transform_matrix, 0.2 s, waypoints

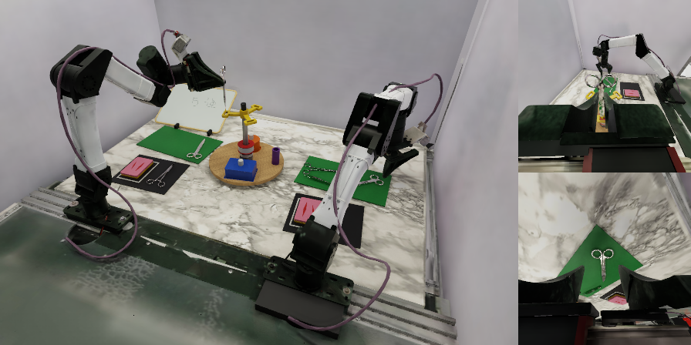R 475 -416 60, 10 -13 -99, -78 -62 0, 73. L 382 93 306, 21 -96 20, -98 -21 -1, 13. Camera -473 -370 673, 75 29 -59, 37 -93 0
right matrix: 0.611 -0.785 0.102 0.475 -0.775 -0.620 -0.126 -0.416 0.162 -0.002 -0.987 0.060; gripper: 0.073
left matrix: -0.053 -0.977 0.207 0.382 0.191 -0.214 -0.958 0.093 0.980 -0.011 0.198 0.306; gripper: 0.013

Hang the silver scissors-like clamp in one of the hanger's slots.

right matrix: 0.611 -0.785 0.102 0.475 -0.775 -0.620 -0.125 -0.415 0.161 -0.002 -0.987 0.060
left matrix: -0.040 -0.975 0.216 0.384 0.148 -0.220 -0.964 0.087 0.988 -0.007 0.153 0.271; gripper: 0.000
